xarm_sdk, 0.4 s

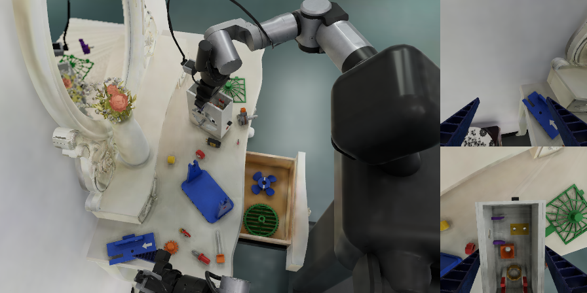R 423 -385 147, 24 -13 -96, -46 -89 0, 87. L 530 214 194, 94 -16 -29, -16 -99 1, 103. Camera 280 334 1124, 7 -49 -87, -99 -14 0
right.set_servo_cartesian([422.9, -385.3, 147.1, 179.8, -15.8, -27.0])
right.set_gripper_position(718)
left.set_servo_cartesian([529.6, 213.5, 193.8, 177.8, -73.0, -7.2])
left.set_gripper_position(850)

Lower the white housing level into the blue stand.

right.set_servo_cartesian([422.9, -385.4, 146.1, 179.8, -15.9, -27.0])
right.set_gripper_position(385)
